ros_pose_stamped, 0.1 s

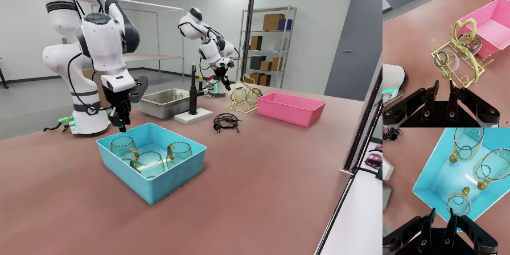R 356 -524 144, -16 17 -97, 63 -74 -23, 44. L 209 336 126, 24 45 -86, 81 -58 -7, 30. Camera 990 -823 429, -64 65 -40, 71 70 1
right_pose: {position: {x: 0.3557, y: -0.5242, z: 0.1440}, orientation: {x: -0.931, y: -0.345, z: 0.048, w: 0.108}}
right_gripper: {position: 0.0439}
left_pose: {position: {x: 0.2091, y: 0.3364, z: 0.1261}, orientation: {x: -0.862, y: -0.434, z: -0.217, w: 0.151}}
left_gripper: {position: 0.0303}

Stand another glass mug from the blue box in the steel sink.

right_pose: {position: {x: 0.3604, y: -0.5322, z: 0.1437}, orientation: {x: -0.926, y: -0.357, z: 0.047, w: 0.112}}
right_gripper: {position: 0.0442}
left_pose: {position: {x: 0.2092, y: 0.3364, z: 0.1262}, orientation: {x: -0.862, y: -0.434, z: -0.217, w: 0.151}}
